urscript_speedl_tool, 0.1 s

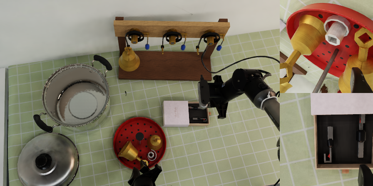R 240 906 289, -24 97 -1, 0 1 100, 14. L 1 926 72, -12 72 68, -69 43 -58, 26. Camera 987, 0 94 34, 100 0 0

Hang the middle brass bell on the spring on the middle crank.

speedl(in_tool([0.000, 0.000, 0.000, 0.00, 0.00, 0.00]), a=5) # right
rq_move(221) # right
speedl(in_tool([0.000, 0.000, 0.000, 0.00, 0.00, 0.00]), a=5) # left
rq_move(189) # left
